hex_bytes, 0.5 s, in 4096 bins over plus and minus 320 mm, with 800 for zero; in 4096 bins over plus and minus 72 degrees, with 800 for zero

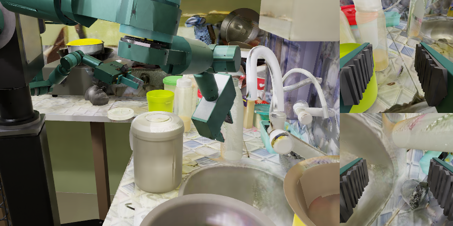R 158 338 784, 33 78 53, 46 -63 63, 56. L -130 304 1166, 88 33 -35, -37 0 -93, 39. Camera 503, 0 35 94, 100 0 0

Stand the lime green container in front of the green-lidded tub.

8008008008008008004DA7CA6E494380171F7FB878
